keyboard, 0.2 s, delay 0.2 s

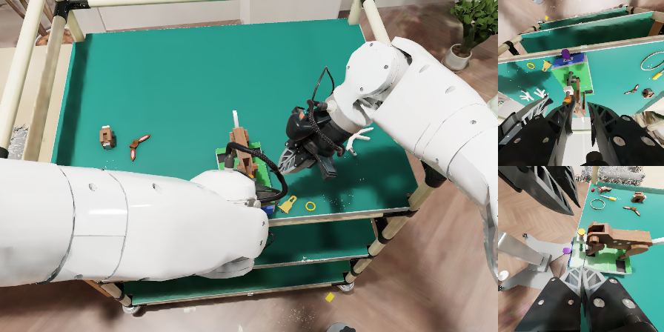R 60 632 362, -55 82 -18, -31 0 95, 0. L -22 592 321, 1 78 63, -100 -2 3, 21. Camera 746, 1 86 51, 100 -1 0

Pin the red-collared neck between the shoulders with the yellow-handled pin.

L> a26 f3 w2 k2 e1 z12
